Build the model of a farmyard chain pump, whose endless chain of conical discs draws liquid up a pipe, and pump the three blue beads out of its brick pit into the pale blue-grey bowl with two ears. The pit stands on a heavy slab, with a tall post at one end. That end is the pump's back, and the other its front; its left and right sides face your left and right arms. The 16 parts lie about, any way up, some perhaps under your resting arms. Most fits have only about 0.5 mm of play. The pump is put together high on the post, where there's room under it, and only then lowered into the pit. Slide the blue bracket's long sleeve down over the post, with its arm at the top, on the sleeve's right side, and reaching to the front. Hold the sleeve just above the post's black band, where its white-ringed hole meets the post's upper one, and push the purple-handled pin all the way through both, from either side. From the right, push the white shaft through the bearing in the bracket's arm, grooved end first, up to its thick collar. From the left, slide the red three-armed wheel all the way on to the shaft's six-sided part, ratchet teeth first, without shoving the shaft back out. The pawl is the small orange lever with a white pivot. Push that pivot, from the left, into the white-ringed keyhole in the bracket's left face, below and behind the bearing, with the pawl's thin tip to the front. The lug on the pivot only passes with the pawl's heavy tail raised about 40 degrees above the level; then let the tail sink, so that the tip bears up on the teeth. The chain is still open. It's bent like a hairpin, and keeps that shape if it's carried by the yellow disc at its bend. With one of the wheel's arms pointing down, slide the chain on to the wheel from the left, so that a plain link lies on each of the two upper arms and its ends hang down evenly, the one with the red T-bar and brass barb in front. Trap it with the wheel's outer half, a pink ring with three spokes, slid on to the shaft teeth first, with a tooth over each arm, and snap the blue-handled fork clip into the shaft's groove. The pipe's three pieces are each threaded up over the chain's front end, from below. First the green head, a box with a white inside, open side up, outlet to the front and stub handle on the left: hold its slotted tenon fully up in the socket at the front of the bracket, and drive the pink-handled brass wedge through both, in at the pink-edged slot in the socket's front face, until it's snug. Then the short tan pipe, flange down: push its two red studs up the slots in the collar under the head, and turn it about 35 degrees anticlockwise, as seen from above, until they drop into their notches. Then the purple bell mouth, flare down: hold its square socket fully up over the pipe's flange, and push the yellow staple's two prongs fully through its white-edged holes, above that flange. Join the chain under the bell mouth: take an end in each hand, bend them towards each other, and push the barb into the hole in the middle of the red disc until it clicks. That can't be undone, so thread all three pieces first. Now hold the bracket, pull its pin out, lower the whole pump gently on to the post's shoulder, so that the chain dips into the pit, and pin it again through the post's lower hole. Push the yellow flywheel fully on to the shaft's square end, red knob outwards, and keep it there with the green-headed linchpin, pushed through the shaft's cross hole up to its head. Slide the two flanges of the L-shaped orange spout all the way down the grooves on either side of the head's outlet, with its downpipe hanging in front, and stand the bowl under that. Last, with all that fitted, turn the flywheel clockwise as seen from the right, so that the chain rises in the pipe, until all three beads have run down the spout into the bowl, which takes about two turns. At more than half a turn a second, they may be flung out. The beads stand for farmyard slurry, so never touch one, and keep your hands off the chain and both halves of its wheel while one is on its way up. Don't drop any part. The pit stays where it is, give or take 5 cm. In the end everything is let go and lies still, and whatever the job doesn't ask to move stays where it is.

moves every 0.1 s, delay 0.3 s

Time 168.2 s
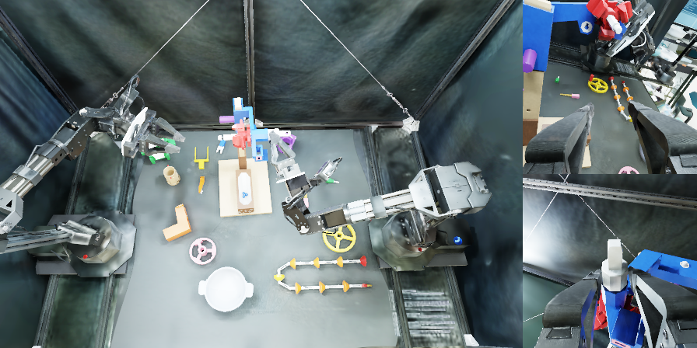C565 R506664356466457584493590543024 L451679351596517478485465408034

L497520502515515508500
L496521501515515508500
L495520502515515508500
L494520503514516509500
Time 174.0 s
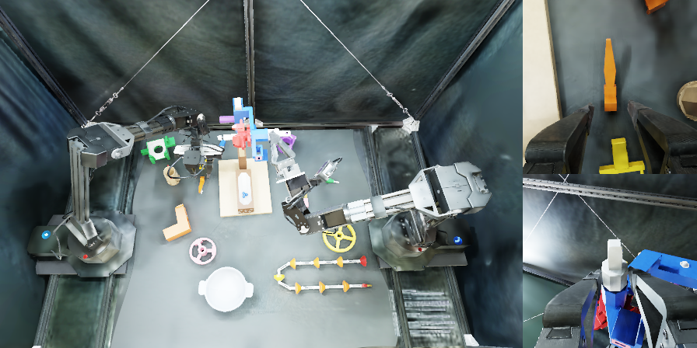C565 R506664356466457584493590543024 L451757370498586449400498502034

hold
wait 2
L501500500499500499471
L501500500499500499471
L500500501500500500484
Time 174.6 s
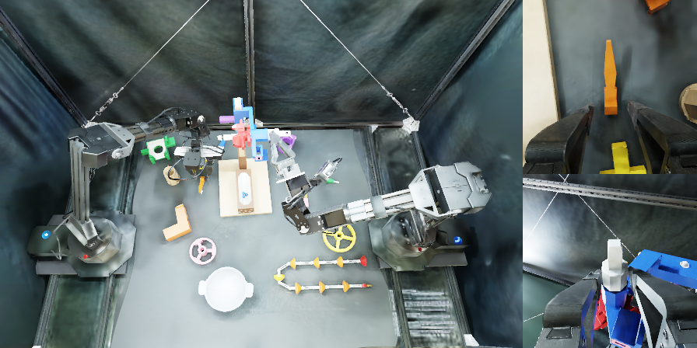C565 R506664356466457584493590543024 L451758369498586449400499502034

L499500500500500500494
L499500500500500500494
L500500501500500500494
L499497500
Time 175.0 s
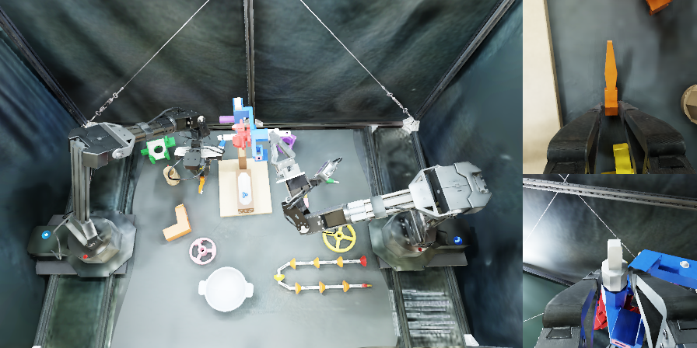C565 R506664356466457584493590543024 L452758369498586449400499503012

L500493500
L500482500
L501471502
L502461503
L503457504
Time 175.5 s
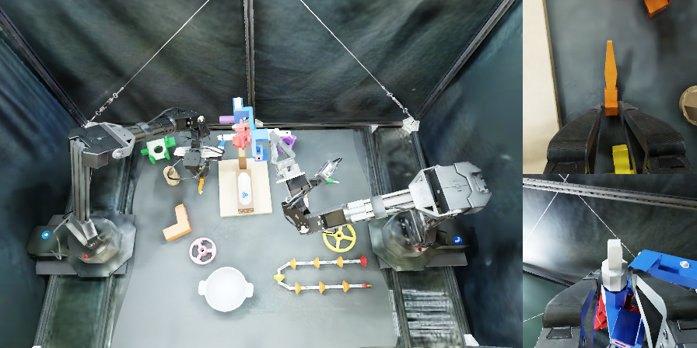C565 R506664356466457584493590543024 L451758368497585448400498503012

L503469504
L503481504502499498490
L503489504
L503490504503499498490
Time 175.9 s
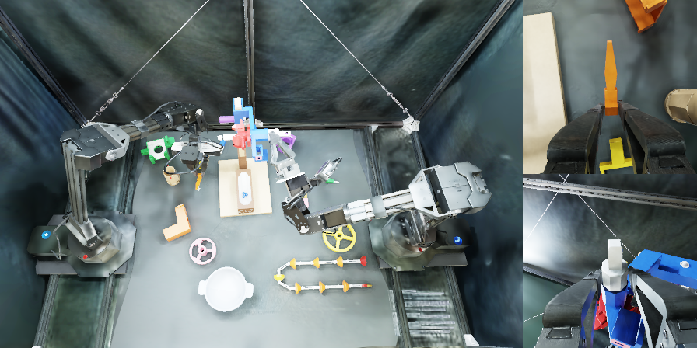C565 R506664356466457584493590543024 L451748368496585447400498504012

L503491504503499498490
L503491504503500498490
L503493503
L502496502
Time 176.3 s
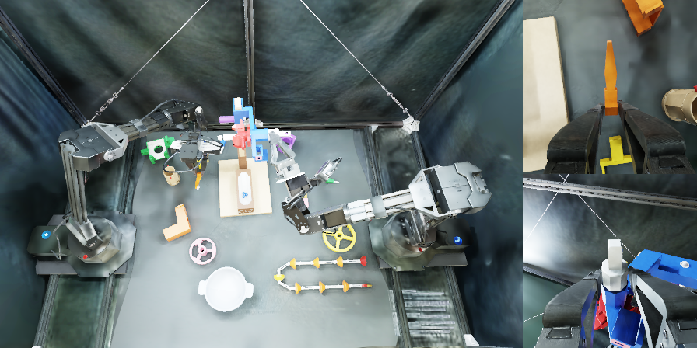C565 R506664356466457584493590543024 L451746368496585447400498503012

L501498501
hold
hold
hold
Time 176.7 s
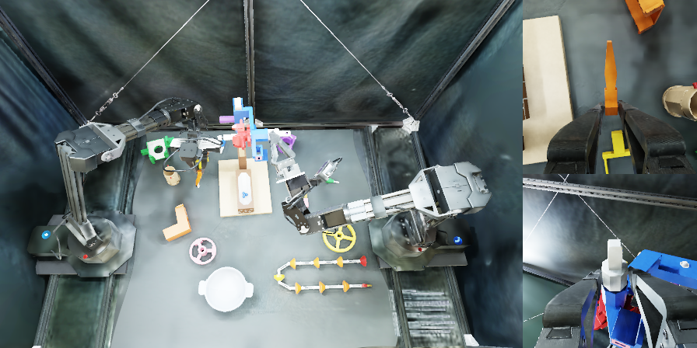C565 R506664356466457584493590543024 L451745369498586449400499503012

hold
L499496496498491502490
L497492492496483504490
L495489488494479504490
L492490488494478504490
L492490487493478505490
L494491486492478505490
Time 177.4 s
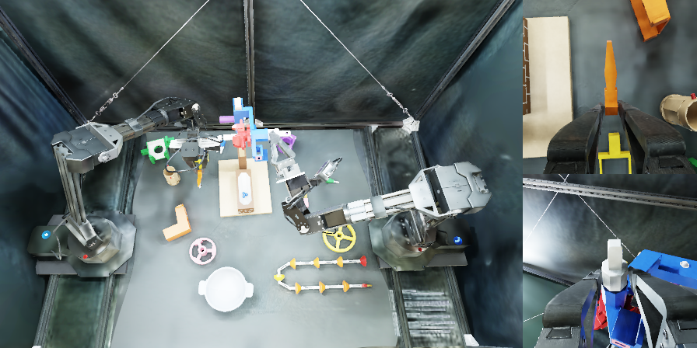C565 R506664356466457584493590543024 L451742367502585447400496491012

L494491486492479505490
L494491487492479505490
L495491487491479505490
L495492487491478505490
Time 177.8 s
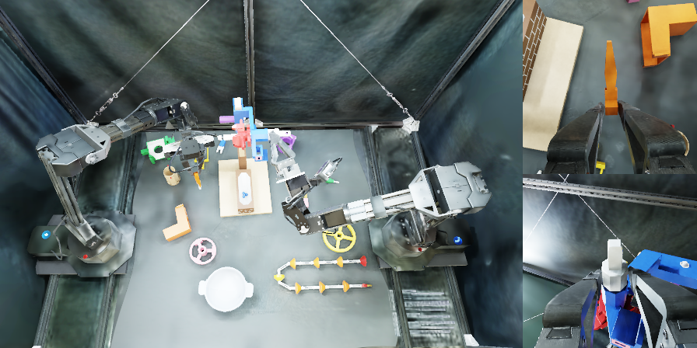C565 R506664356466457584493590543024 L449738363512582443407489465012

L496492487490478505490
L496492488490479505490
L498492488490479505490
L499492489490479506490
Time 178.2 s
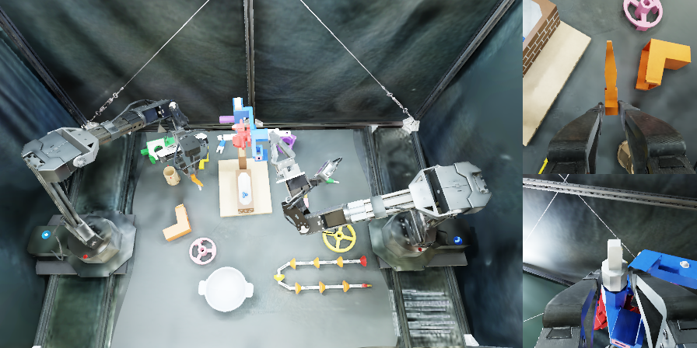C565 R506664356466457584493590543024 L447734359521578441419481445012

L500492490489479506490
L501493490489479505490
L502493492489479505490
L504493493489480506490
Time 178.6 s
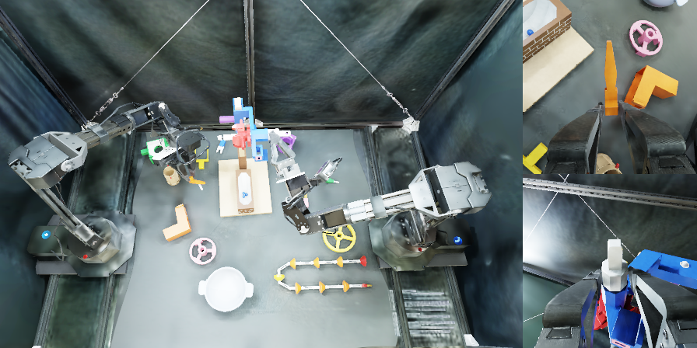C565 R506664356466457584493590543024 L446730354532574440437469429012

L505493494488480506490
L506494494488480506490
L507494496488480506490
L508494496487480506490
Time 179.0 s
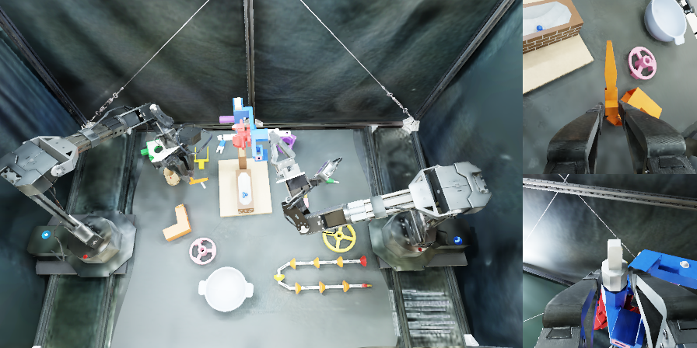C565 R506664356466457584493590543024 L447726351542569441459457420012

L509493498487481505490
L511493499487481505490
L511493500487481506490
L512492500487481506490
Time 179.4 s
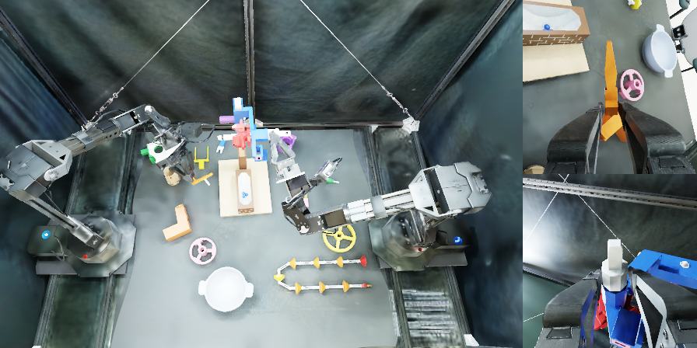C565 R506664356466457584493590543024 L450721348553564444486441420012

L512492499486481505490
L513493499486482505490
L513492499485483505490
L513492499485483505490
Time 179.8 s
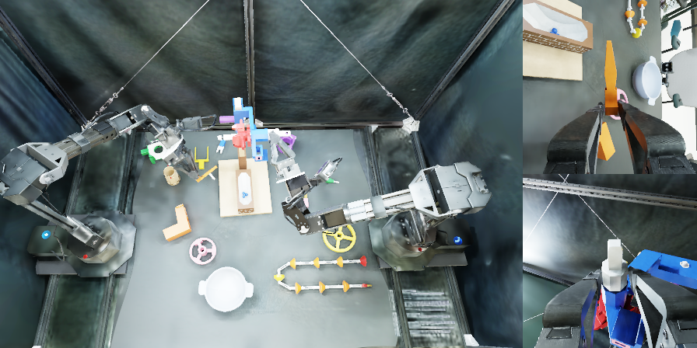C565 R506664356466457584493590543024 L454717348561560448510429430012

L513492498485483504490
L513492499485483504490
L512492499484484504490
L512492500483485504490
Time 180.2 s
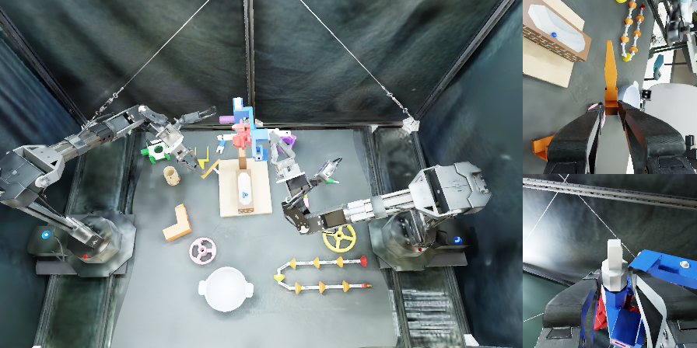C565 R506664356466457584493590543024 L459712348569555453529420448012

L512492500483485504490
L512491500483485504490
L511491500482485503490
L511491501482485503490
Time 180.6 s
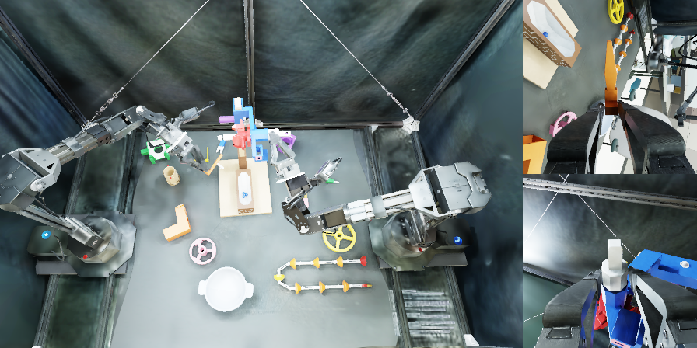C565 R506664356466457584493590543024 L463707348576550459541413472012

L507497500488491502490
L504502499495497501490
L502505498
L501505498
